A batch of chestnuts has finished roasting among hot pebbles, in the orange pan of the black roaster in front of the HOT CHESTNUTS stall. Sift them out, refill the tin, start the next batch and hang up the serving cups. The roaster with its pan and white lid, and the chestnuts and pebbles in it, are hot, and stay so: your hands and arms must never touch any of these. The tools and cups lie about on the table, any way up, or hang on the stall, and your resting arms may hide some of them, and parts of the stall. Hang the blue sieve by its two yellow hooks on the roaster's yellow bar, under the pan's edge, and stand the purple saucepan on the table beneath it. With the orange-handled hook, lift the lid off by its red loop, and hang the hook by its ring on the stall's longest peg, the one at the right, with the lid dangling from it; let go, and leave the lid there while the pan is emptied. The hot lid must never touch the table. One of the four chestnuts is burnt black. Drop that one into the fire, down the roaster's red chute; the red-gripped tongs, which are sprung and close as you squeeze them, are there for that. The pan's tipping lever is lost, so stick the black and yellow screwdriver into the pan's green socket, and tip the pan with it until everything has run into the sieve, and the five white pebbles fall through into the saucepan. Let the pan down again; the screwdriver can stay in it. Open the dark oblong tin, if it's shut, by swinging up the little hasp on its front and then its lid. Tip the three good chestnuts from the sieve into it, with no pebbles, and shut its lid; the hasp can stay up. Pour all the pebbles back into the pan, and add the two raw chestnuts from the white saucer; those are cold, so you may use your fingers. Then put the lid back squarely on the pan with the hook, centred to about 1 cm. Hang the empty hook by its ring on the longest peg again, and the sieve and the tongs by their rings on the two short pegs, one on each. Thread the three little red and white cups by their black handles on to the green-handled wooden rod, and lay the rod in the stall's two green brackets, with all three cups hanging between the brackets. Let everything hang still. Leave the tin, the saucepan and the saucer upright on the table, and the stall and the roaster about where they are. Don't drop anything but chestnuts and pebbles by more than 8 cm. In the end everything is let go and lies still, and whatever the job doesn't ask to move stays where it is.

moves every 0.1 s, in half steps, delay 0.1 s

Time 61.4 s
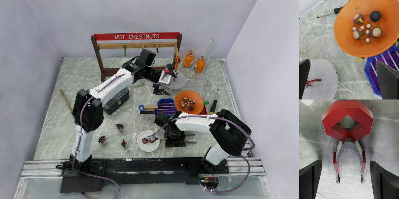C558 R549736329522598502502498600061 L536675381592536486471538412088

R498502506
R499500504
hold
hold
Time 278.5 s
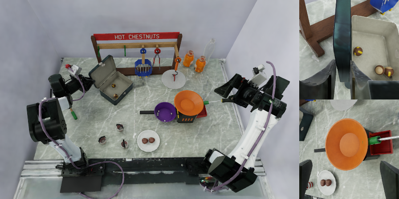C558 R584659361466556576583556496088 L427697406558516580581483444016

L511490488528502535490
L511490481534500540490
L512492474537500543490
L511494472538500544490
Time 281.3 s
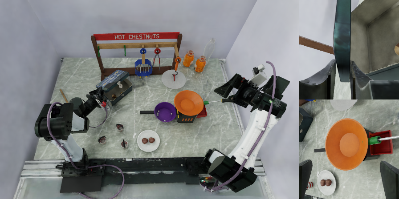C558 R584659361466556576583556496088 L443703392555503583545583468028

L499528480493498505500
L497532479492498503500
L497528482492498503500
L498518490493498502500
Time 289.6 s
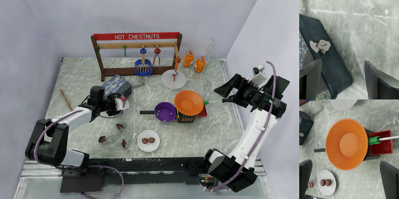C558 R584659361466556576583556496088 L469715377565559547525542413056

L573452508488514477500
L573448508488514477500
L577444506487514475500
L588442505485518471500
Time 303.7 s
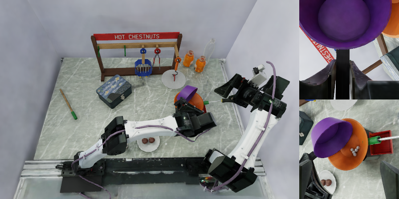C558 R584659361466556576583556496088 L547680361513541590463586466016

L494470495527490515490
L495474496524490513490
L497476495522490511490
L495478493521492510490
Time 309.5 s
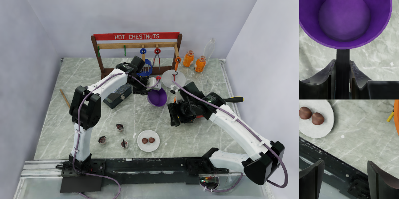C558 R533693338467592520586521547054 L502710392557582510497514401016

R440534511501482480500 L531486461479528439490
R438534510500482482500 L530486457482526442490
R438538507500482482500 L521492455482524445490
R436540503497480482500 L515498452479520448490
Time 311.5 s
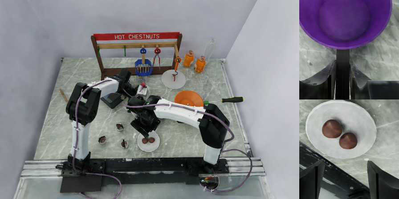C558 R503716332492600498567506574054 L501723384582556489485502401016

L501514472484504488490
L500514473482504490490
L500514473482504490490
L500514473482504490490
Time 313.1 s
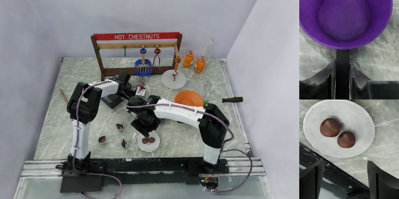C558 R504716332494600499567505574054 L500725381585551484484496401016

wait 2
R496506502502492501492
R495512503505482504492
R494524500505474504494
R497534495506466502500
R507546485504462498500
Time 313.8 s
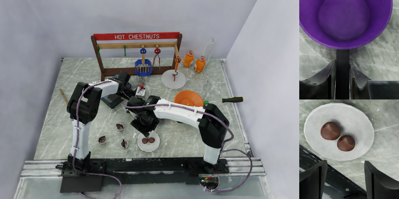C558 R503716332492600500562505578046 L500725381585551484484496401016

R513552479503462497500
R513552482503468497500
R510548485503474500500
R508544491503484500500
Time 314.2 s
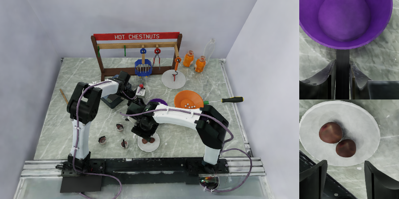C558 R505723329494600500549503587046 L500725381585551484484496401016

R507544492500490500500
R505540497500494500500
R505538497
R510536495
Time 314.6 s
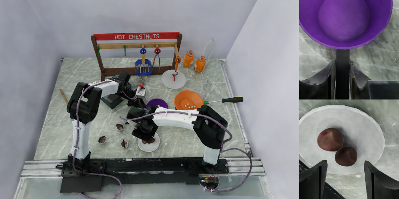C558 R505728329493600500545503589046 L500725381585551484484496401016

R512534492498496496500
R514528493
R512522492
R512516492
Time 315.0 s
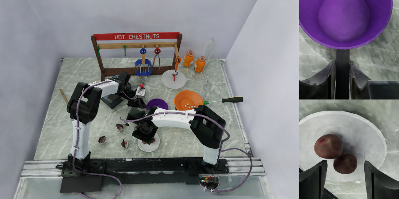C558 R505731329494600500545503589046 L500725381585551484484496401016

R512514492
R520512489497498495470
R526512485497498492470
R526492485495498490479
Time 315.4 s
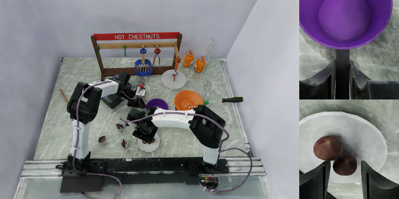C558 R505731328494600500545503589034 L500725381585551484484496401016

R526474485495498490486
R516454490498498496486
R501434498502498501486
R489436504505498507490
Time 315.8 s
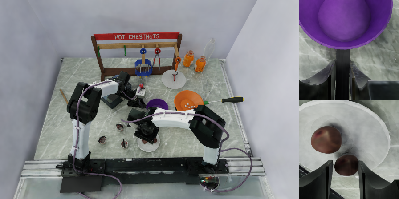C558 R508731327498600497545503589031 L500725381585551484484496401016

R489446504505498510490
R501464498503498505490
R505476497
R505478497
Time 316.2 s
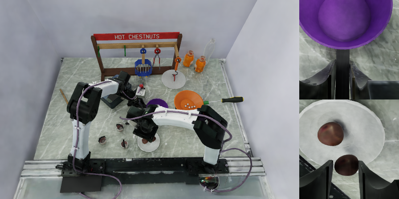C558 R506726328496600499545503589031 L500725381585551484484496401016

R504478498
R501480498
R500486500
R500494500
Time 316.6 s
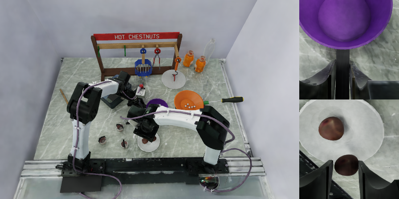C558 R506724328495600499544503590031 L500725381585551484484496401016

hold
hold
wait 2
R505502497498500496490 L498500496497502500525
R512500495497500495490 L496502489496502502525
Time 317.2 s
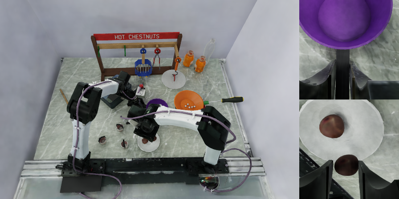C558 R507723327495600499544503590031 L500725381585551484484496401016

R527486500494502489490 L483490486496504502523
R539472504493504486490 L475480486496504502500
R547448525494512489490 L460458494
R554432542494518492490 L447436507
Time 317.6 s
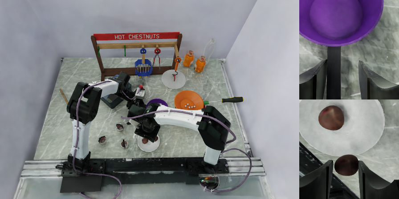C558 R509721327499600497544503590031 L499726378584551481482491402040

R560426550494524492490 L437416530508496497500
R561426545492522493490 L433408543512492495500
R565426535491520492490 L427412553517486496500
R570422529488520492490 L423422561517482496500
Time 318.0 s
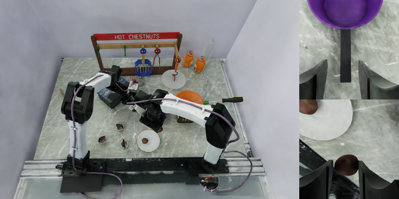C558 R515710337499600497554503584031 L490715384585551486486495401040

R567418529491520498490 L434440551515484498500
R559418530496520502490 L449454540513486498500
R554420529499520504490 L464464529511490499500
R537446516497512503490 L477474517508494499500
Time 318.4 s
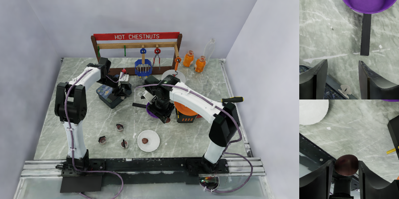C558 R523698344499600497563503578031 L480707392586551497495502400040

R538456523497514503490 L487478512508496499500
R542464534496518505490 L491482511506498500500
R536472532496516505490 L493486508
R541480547497518503490 L495486506
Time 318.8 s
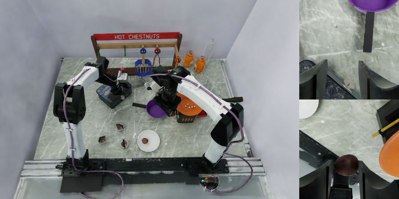C558 R529689350496600499569503572031 L478705393586551499496503400040

R545494549496518499490 L495490506
R534502543494514498490 L493492505
R542510555494518498490 L496492505
R547516559495518496490 L497492503
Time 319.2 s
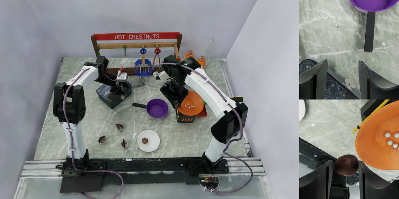C558 R535685358495600502576503565031 L478704394586550499497504400040

R553514570495520496490 L499494502
R542512558497516497490
R540514561501516498490
R538516560504514498490
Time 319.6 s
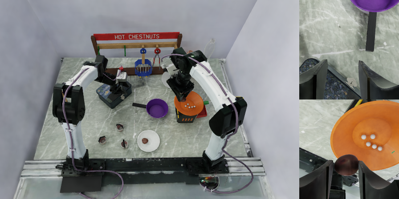C558 R542685367495600503582502557031 L477703394586550500497506400040

R539514565506516500490
R532534554504514498490
R522550538501508498490
R511558520
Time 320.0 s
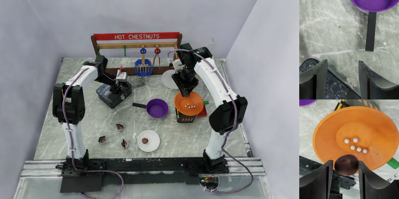C558 R547685374495600507586500551031 L477703394586550500497506400040

R506558511
R504548511498502499490
R502538513
R502528513
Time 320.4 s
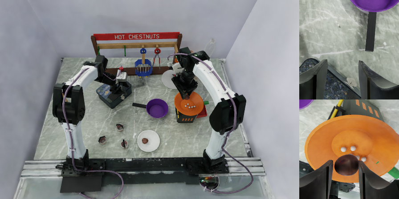C558 R548692374497600504586501551031 L477703394586550500497506400040

R505528507
R506528502498502499490
R507532498
R507528498498502499490
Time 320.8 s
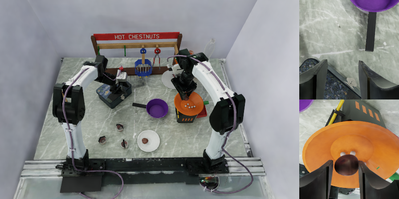C558 R548695375497600504586501551031 L477703394586550500497506400040

R506522500
R506514502
R505508504
R506508502
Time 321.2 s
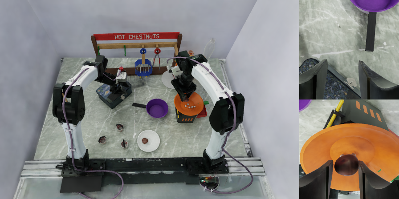C558 R548697374497600503586501551031 L477703394586550500497506400040

R506508502
R506506502
R503504503
R503502503
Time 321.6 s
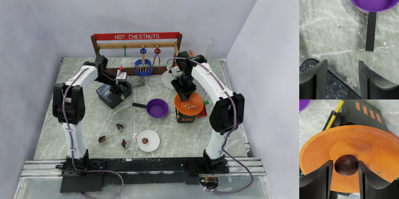C558 R548698374497600503586501551031 L477703394586550500497506400040

hold
hold
hold
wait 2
R501500498499502502514
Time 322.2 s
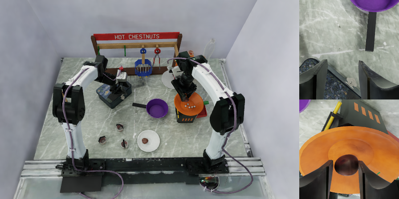C558 R548698375497600504586500551031 L477703394586550500497506400040

R501500498499502502514
R501500498499500502512
hold
R497500497
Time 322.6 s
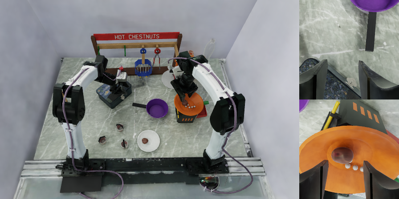C558 R549698375497600504586500550043 L477703394586550500497506400040

R497500497
hold
R501500490496500499500
R504498483493500496500
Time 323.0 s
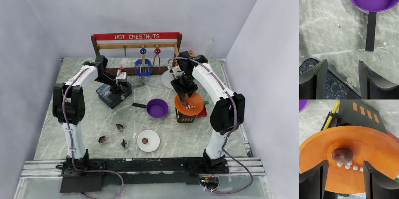C558 R549698375497600504586500550043 L477703394586550500497506400040

R506482478490500496500
R507464477490500496500
R497442492497498500508
R488426511506498502508
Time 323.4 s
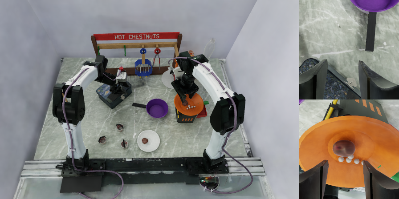C558 R550696373499600501586501550044 L477703394586550500497506400040

R466444502505490504506
R451472484500484503500
R428500464496476502500
R412508458499470502500
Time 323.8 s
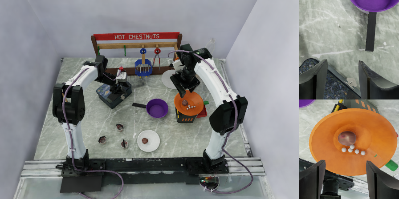C558 R546686373496600507584500554051 L477703394586550500497506400040

R424508466500474503500
R426506470503474505500
R423504473508474507500
R416506469509472508500
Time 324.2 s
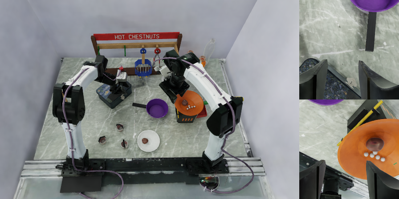C558 R535688366495600505575500566051 L477703394586550500497506400040

R410520464507470504500
R414534465504470501500
R441530480504480501500
R449544482500484497500
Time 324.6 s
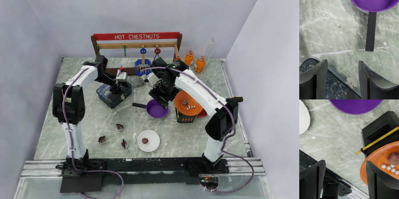C558 R522691358493600506562500579051 L477703394586550500497506400040

R452556482498484496500
R449572474494482492500
R442586466492478491500
R453572478494484492500
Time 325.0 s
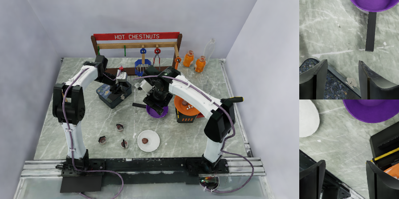C558 R517696354494600504556500583051 L477703394586550500497506400040

R449570479497484495500
R442562478500482497500
R428558464502476501500
R420558452503472503500
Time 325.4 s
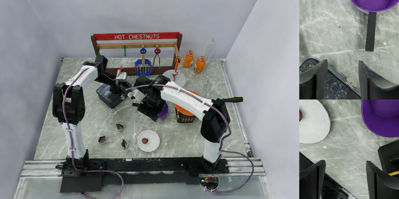C558 R511703348495600502548501588051 L477703394586550500497506400040

R423552451505472504500
R430552447503474503500
R440550447502476501500
R451552449500478497500
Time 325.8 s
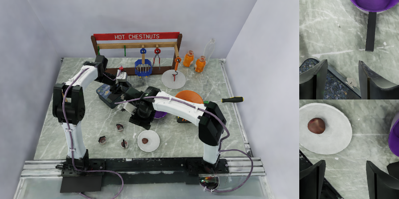C558 R501708339492600503534500594051 L477703394586550500497506400040

R459548456500480497500
R470540471500486497500
R480540477498490496500
R486540480498490493500
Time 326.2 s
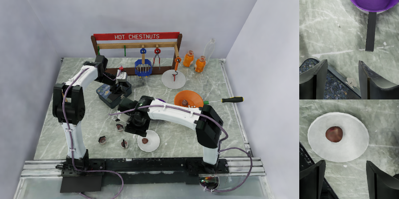C558 R497712332491600502525500597051 L477703394586550500497506400040

R490540478497490492500
R491540476497490492500
R493538478497492492500
R493538481498492493500
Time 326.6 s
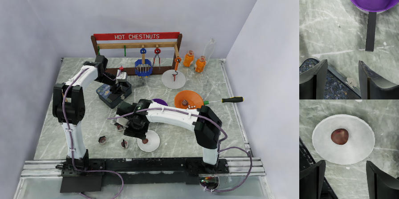C558 R496714329492600502521500598051 L477703394586550500497506400040

R492536482498492493500
R490536481498492493500
R492532485498494493500
R492530491498496493500
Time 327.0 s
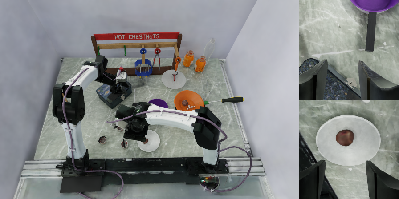C558 R496715327493600501519500598051 L477703394586550500497506400040

R497528495498496493500
R495528496498498493500
R495526496498498493500
R495526496498498493500
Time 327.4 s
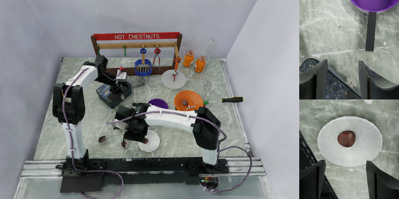C558 R496716326494600501518500598051 L477703394586550500497506400040

R495522496
R496510499
R496500502
R496496502
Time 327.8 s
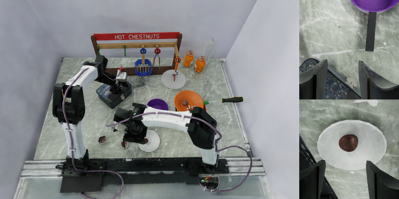C558 R496719325497600500517501598051 L477703394586550500497506400040

R497496503
R499496502
R499496502
R499496502
R499496502
R499496502
R499496502
R499496502
R498510506502500504495
R496524507503500508495
R505540507502500507500
